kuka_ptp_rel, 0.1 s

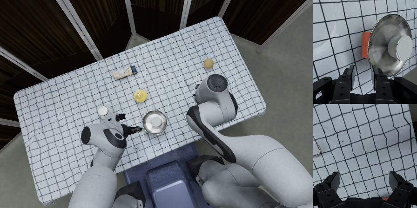R joints 5 -26 -11 -159 -6 135 61, 366 -286 200, 2 0 -100, -96 29 -2, 74. L joints -16 -3 -4 -155 -61 142 0, 356 44 116, -7 -54 -84, -19 -82 54, 25. Camera 230 -14 1199, 20 -8 -98, -36 -93 0

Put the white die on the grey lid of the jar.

R: PTP_REL {A1 -0.05, A2 0.13, A3 -0.05, A4 0.20, A5 -0.01, A6 -0.26, A7 -0.08}
R: GRIP(73.8)
L: PTP_REL {A1 0.48, A2 -0.22, A3 -2.04, A4 -0.57, A5 8.37, A6 0.62, A7 -3.96}
L: GRIP(36.5)
